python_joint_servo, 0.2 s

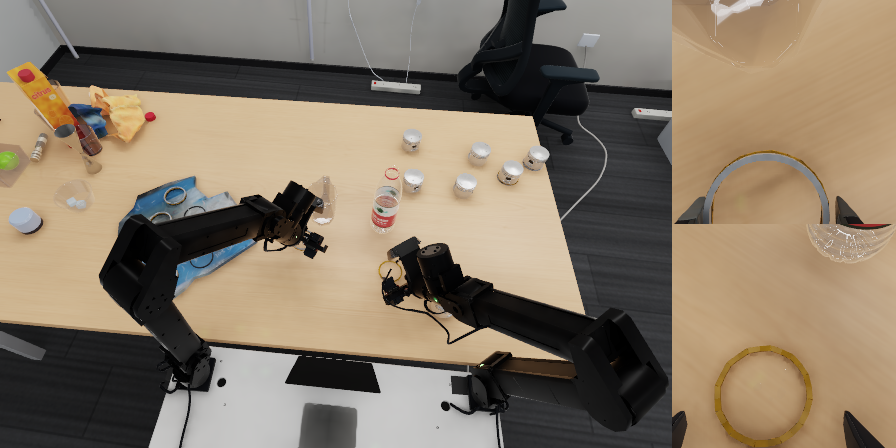R joints 38 68 22 3 2 -1, 247 -128 33, 56 40 -72, 58 -82 0, 72. L joints -33 93 57 -28 -4 -5, 316 109 46, 38 -19 -91, -45 -89 0, 58. Camera -158 1 867, 54 3 -84, 6 -100 1
right.servo_j([0.655, 1.191, 0.386, 0.046, 0.039, -0.020])
right.gripper.move(0.072)
left.servo_j([-0.571, 1.618, 1.001, -0.482, -0.067, -0.094])
left.gripper.move(0.058)

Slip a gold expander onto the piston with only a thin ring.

right.servo_j([0.705, 1.309, 0.394, 0.147, 0.117, 0.056])
left.gripper.move(0.045)
